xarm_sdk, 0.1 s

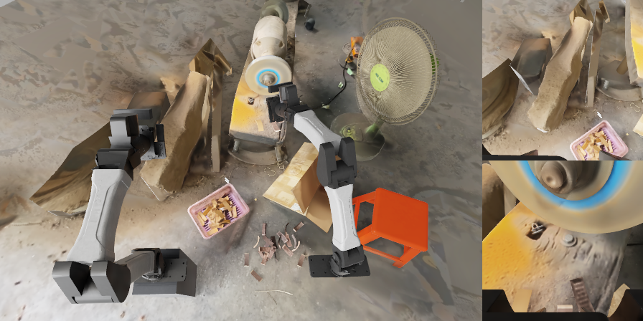R 603 -138 527, 72 20 -66, 27 -96 0, 42. L 332 306 700, 74 1 -68, 1 -100 0, 73. Camera -102 47 1402, 49 -3 -87, -3 -100 2
right.set_servo_cartesian([603.3, -138.2, 526.7, 179.9, -48.4, 15.8])
right.set_gripper_position(481)
left.set_servo_cartesian([331.5, 306.1, 699.5, -179.6, -47.4, 0.5])
left.set_gripper_position(840)

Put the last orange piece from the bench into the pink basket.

right.set_servo_cartesian([566.7, -114.0, 579.0, 181.2, -48.3, 12.4])
right.set_gripper_position(478)
left.set_servo_cartesian([331.5, 306.2, 699.4, -179.6, -47.3, 0.6])
